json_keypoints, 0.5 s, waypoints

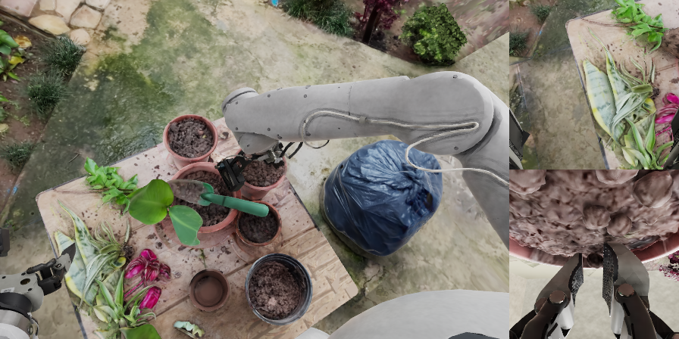R 481 -172 125, 0 -42 -91, 100 1 0, 16. L 452 345 229, 79 -23 -58, -27 -96 1, 121. Camera 191 177 890, 32 -33 -89, -47 -87 15
{"right": {"points": [480.5, -121.8, 234.1, 462.9, -172.6, 125.4, 498.6, -172.4, 125.3]}, "left": {"points": [358.1, 372.9, 298.3, 433.2, 277.8, 230.0, 471.3, 413.2, 228.3]}}

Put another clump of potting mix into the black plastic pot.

{"right": {"points": [481.0, -122.3, 231.3, 462.1, -172.5, 122.4, 499.3, -172.3, 122.2]}}
